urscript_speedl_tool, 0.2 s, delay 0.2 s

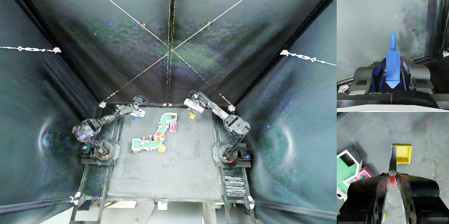R 204 1060 518, -5 99 -10, 85 -1 -52, 5. L -237 1100 523, -6 96 27, -95 -14 26, 24. Camera 1226, 2 90 45, 100 -2 0

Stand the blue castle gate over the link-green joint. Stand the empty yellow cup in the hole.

speedl(in_tool([-0.040, -0.079, 0.004, 0.12, 0.00, 0.65]), a=5) # right
rq_move(255) # right
speedl(in_tool([-0.017, -0.079, -0.013, 0.17, -0.57, 0.31]), a=5) # left
rq_move(255) # left
